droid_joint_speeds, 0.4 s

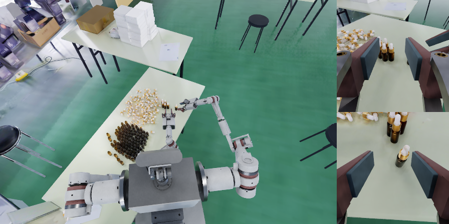R joints 142 -69 -115 -68 62 77 -45, 667 -177 109, 40 57 -72, 86 -50 9, 49. L joints -97 -114 156 -84 63 73 -62, 589 -77 182, 93 -8 -35, -8 -100 0, 34. Camera -156 -25 1334, 54 -4 -84, -11 -99 -2

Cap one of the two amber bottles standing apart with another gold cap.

[0.00, 0.00, 0.00, 0.00, 0.00, 0.00, 0.00, 0.36, 0.79, 0.32, 0.10, -0.47, 0.80, 0.57, -0.40, 0.54]
